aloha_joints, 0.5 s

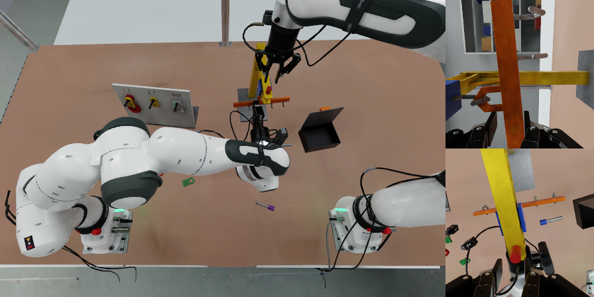R joints 4 7 37 -94 8 92 48, 404 -139 383, -25 5 -97, -13 -99 -2, 32. L joints -70 51 -10 -87 104 91 -47, 420 -114 196, 100 7 0, 0 0 -100, 38. Camera -53 19 935, 36 1 -93, -1 -100 -1
[-1.223, 0.895, -0.176, -1.518, 1.807, 1.580, -0.823, 0.43, 0.067, 0.129, 0.644, -1.640, 0.135, 1.609, 0.839, 0.36]

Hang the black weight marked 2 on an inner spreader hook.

[-1.249, 0.889, -0.200, -1.537, 1.777, 1.523, -0.825, 0.42, 0.067, 0.129, 0.644, -1.640, 0.135, 1.609, 0.839, 0.37]
